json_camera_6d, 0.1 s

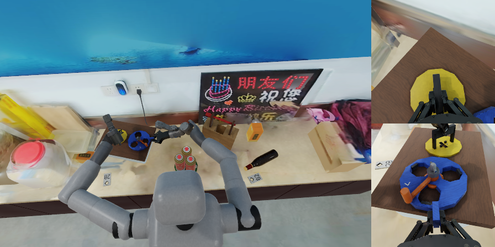R -218 103 1250, -89 27 37, -3 -84 55, 10. L -456 66 1250, -31 -4 95, 85 -45 26, 12. Camera 1249, -2 -55 -83
{"right": {"position": [-0.218, 0.103, 1.250], "rotation": [-0.457, -0.476, -0.751, -0.027, -0.837, 0.546], "gripper": 0.010}, "left": {"position": [-0.456, 0.066, 1.250], "rotation": [-0.415, -0.893, -0.173, 0.854, -0.448, 0.265], "gripper": 0.012}}

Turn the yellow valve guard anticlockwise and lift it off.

{"right": {"position": [-0.218, 0.103, 1.250], "rotation": [-0.458, -0.476, -0.751, -0.025, -0.837, 0.546], "gripper": 0.000}, "left": {"position": [-0.458, 0.068, 1.250], "rotation": [-0.415, -0.894, -0.170, 0.852, -0.447, 0.271], "gripper": 0.000}}
